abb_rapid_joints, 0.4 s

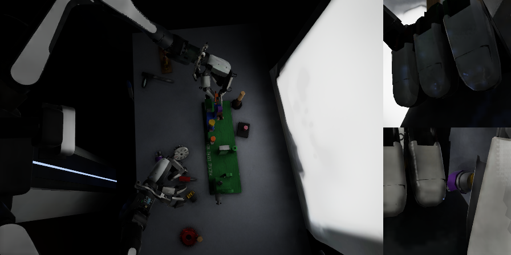R joints -59 -77 45 13 40 -162, 335 -68 25, 47 -9 -87, -20 -98 0, 34, tips 33 101 69, 35 42 76, 22 72 5, 35 72 -11, 50 70 -24. L joints 57 -65 88 -4 -42 0, 494 222 90, -3 -99 -15, 100 -3 -2, 10, tips 38 -89 69, 36 -52 70, 19 -71 12, 34 -70 -2, 41 -78 -26. Camera 358 -130 866, 3 29 -96, 99 -11 0
T_ROB_R: MoveAbsJ [-59.0,-76.5,44.8,13.3,39.9,-162.1], vmax, fine, tool0;
T_ROB_R: g_MoveTo 33.8;
T_ROB_R: Set_thumb [33.3,101.4,69.4];
T_ROB_R: Set_index [35.1,41.8,75.5];
T_ROB_R: Set_middle [21.9,72.2,4.6];
T_ROB_R: Set_ring [35.0,72.3,-10.7];
T_ROB_R: Set_little [50.5,69.7,-23.7];
T_ROB_L: MoveAbsJ [57.1,-64.9,87.6,-4.3,-41.9,0.5], vmax, fine, tool0;
T_ROB_L: g_MoveTo 9.9;
T_ROB_L: Set_thumb [37.6,-88.8,69.1];
T_ROB_L: Set_index [36.4,-51.7,70.0];
T_ROB_L: Set_middle [19.4,-70.6,11.9];
T_ROB_L: Set_ring [34.3,-70.1,-2.3];
T_ROB_L: Set_little [41.0,-78.0,-26.3];

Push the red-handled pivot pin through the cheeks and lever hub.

T_ROB_R: MoveAbsJ [-59.2,-77.5,46.0,13.1,39.7,-161.3], vmax, fine, tool0;
T_ROB_R: g_MoveTo 30.7;
T_ROB_R: Set_thumb [33.3,102.0,69.5];
T_ROB_R: Set_index [35.1,41.2,75.7];
T_ROB_L: g_MoveTo 0.0;
T_ROB_L: Set_thumb [37.6,-89.0,69.1];
T_ROB_L: Set_index [36.4,-51.6,70.1];
